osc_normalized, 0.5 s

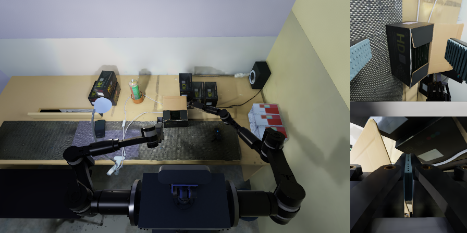R 752 -45 113, 59 63 -50, 9 -67 -74, 0. L 516 132 182, 70 -5 -71, 71 2 70, 82. Camera -106 18 1300, 53 2 -85, 1 -100 -2

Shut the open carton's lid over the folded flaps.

[-0.020, -0.001, 0.129, 0.000, 0.000, 0.000, 1.00, 0.000, 0.000, 0.000, 0.000, 0.000, 0.000, -1.00]
